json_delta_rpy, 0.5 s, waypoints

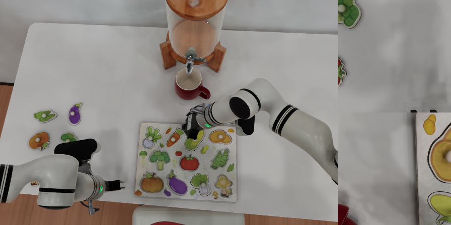R 350 10 16, 5 39 -92, -99 13 0, 0. L 167 230 44, 0 -1 -100, 16 -99 1, 22. Camera 156 18 836, 28 5 -96, 0 -100 -5

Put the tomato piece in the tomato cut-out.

{"right": {"position": {"x": 0.0, "y": 0.0, "z": 0.1}}, "left": {"position": {"x": -5.5, "y": 159.7, "z": -2.8}, "rotation": {"roll": 0.5, "pitch": -0.3, "yaw": -12.2}, "grip": 0.38}}
